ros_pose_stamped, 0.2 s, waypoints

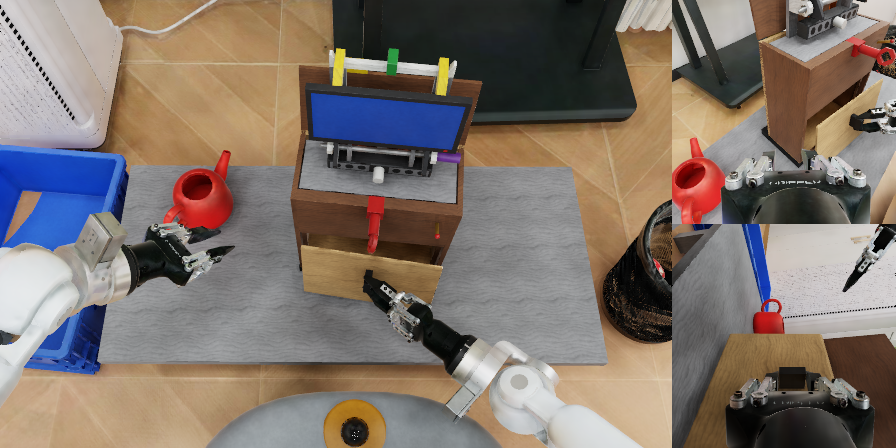R 416 -27 292, 64 76 -7, 13 -1 99, 32. L 443 195 416, 50 -56 -66, -75 -66 0, 32. Camera 84 27 1233, 43 0 -90, 0 -100 0
right_pose: {position: {x: 0.4165, y: -0.0266, z: 0.2918}, orientation: {x: 0.286, y: 0.674, z: 0.651, w: 0.200}}
right_gripper: {position: 0.0320}
left_pose: {position: {x: 0.4435, y: 0.1947, z: 0.4164}, orientation: {x: 0.831, y: -0.375, z: 0.376, w: 0.167}}
left_gripper: {position: 0.0319}

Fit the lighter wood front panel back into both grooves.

right_pose: {position: {x: 0.4239, y: -0.0261, z: 0.2917}, orientation: {x: 0.284, y: 0.672, z: 0.653, w: 0.201}}
right_gripper: {position: 0.0000}
left_pose: {position: {x: 0.4440, y: 0.1858, z: 0.4215}, orientation: {x: 0.832, y: -0.376, z: 0.372, w: 0.169}}
left_gripper: {position: 0.0311}
